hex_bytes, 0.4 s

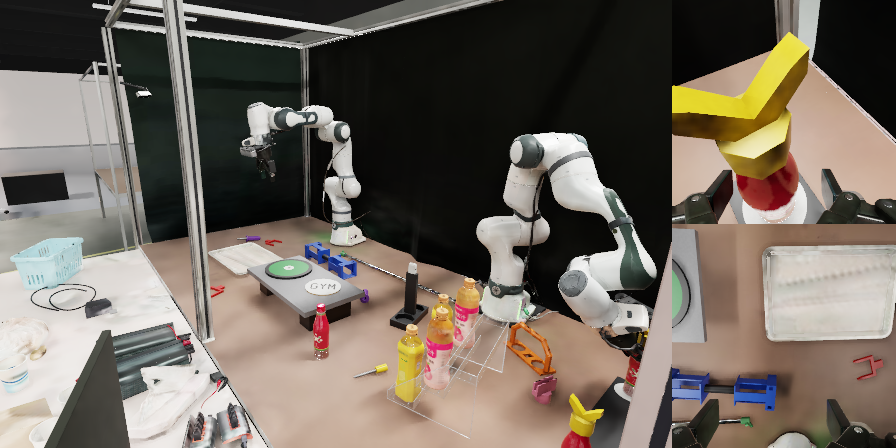R -328 306 1812, 10 99 12, -61 -3 79, 87. L 826 642 871, 70 71 6, 10 -1 -99, 75. Camera 755, 0 28 96, 100 0 0

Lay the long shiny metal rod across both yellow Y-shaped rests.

80080080080080080000D7AD87447775D7DF8F1238
